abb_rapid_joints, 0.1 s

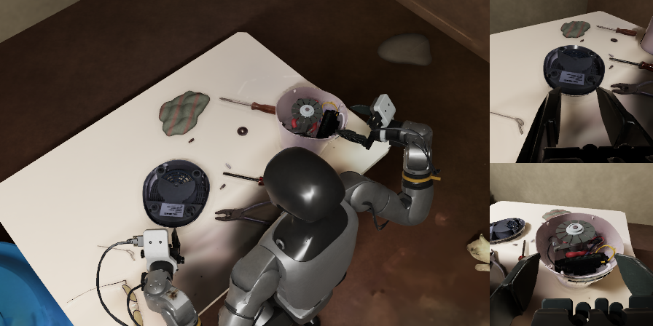R joints 28 -36 -92 -38 49 65 73, 143 -295 176, 91 30 -29, 31 -95 -4, 82. L joints 19 56 61 -41 -63 62 -46, 220 205 128, 72 -58 -38, -61 -79 5, 36. Camera -257 392 1210, 39 -35 -85, -66 -75 0
T_ROB_R: MoveAbsJ [28.0,-35.5,-92.2,-37.6,48.7,65.3,72.7], vmax, fine, tool0;
T_ROB_R: g_MoveTo 81.8;
T_ROB_L: MoveAbsJ [18.9,56.1,61.5,-40.9,-63.5,62.0,-45.8], vmax, fine, tool0;
T_ROB_L: g_MoveTo 35.5;

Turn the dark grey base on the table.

T_ROB_R: MoveAbsJ [28.8,-35.3,-93.0,-37.0,48.7,64.9,73.9], vmax, fine, tool0;
T_ROB_L: MoveAbsJ [15.6,58.7,55.4,-39.8,-63.4,60.5,-44.5], vmax, fine, tool0;
T_ROB_L: g_MoveTo 34.3;
